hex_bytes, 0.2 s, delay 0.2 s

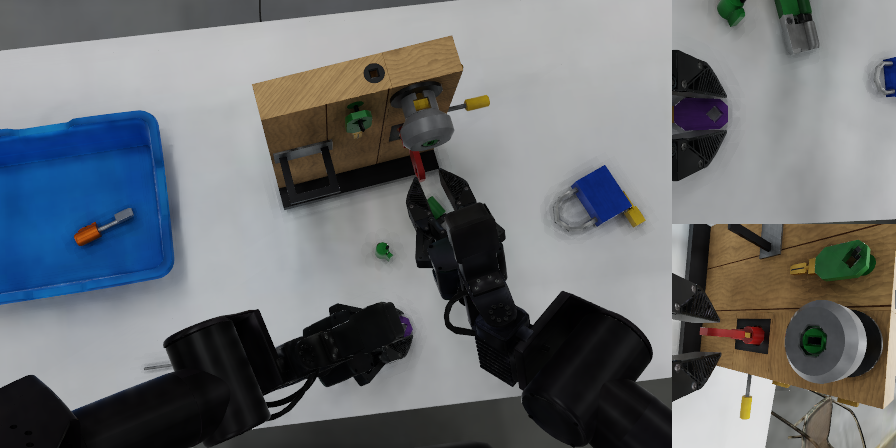R 119 1007 272, -22 54 81, 95 -7 30, 27. L 83 1155 109, 59 76 25, 37 1 -93, 29. Camera 1178, 0 98 22, 100 0 0

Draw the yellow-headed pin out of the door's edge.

7ED7EE81A7FE81385EBF480080080080080080083E
